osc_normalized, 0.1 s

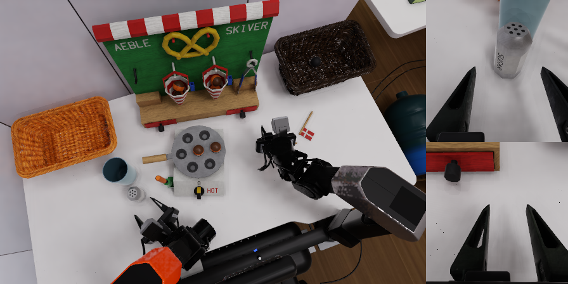R 354 -226 51, 86 -14 -49, -16 -99 0, 34. L 241 204 53, 84 47 -26, 50 -86 6, 63. Camera 158 28 845, 26 -9 -96, -33 -95 0

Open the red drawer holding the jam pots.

[0.000, 0.000, 0.000, 0.000, 0.000, 0.000, 0.29, 0.003, -0.002, -0.002, -0.007, -0.007, -0.006, -0.37]
